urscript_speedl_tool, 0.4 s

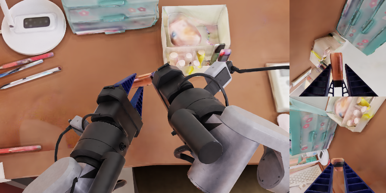R 27 700 297, -27 65 71, 43 74 -51, 22. L -19 725 297, 28 43 86, -43 -75 51, 33. Camera 873, 0 94 34, 100 0 0

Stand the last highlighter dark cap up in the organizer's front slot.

speedl(in_tool([-0.001, 0.003, 0.000, -0.01, -0.01, 0.00]), a=5) # right
rq_move(223) # right
speedl(in_tool([0.000, 0.001, -0.021, 0.00, -0.01, -0.02]), a=5) # left
rq_move(170) # left
